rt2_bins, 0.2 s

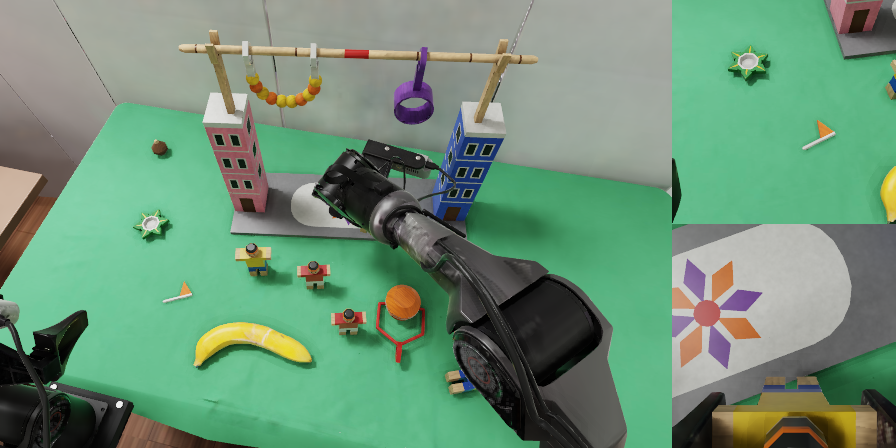R 395 -41 107, 41 -10 -91, -18 -98 3, 57. L 99 302 240, 80 -1 -61, 2 -100 4, 100. Camera 10 -66 724, 49 11 -86, 21 -98 0

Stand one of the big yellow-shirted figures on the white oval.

0 136 147 125 127 128 141 214 128 128 128 128 128 128 0
